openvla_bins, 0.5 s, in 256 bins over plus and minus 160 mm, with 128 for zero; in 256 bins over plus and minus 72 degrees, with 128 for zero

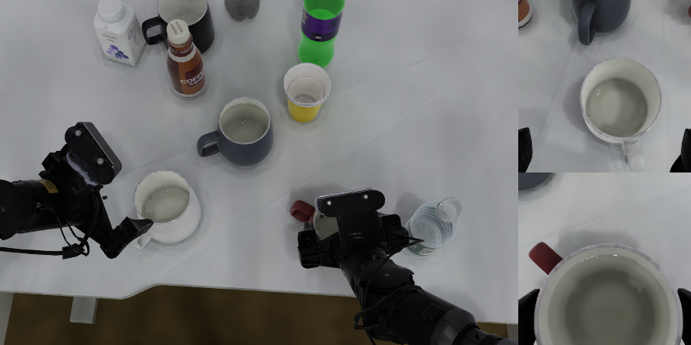R 116 75 847, -11 -30 95, 98 -18 5, 87. L -184 32 787, 44 -3 90, 63 73 -28, 100. Camera 891, 0 -36 -93

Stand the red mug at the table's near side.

129 128 128 128 128 128 132 128 128 128 128 128 128 255
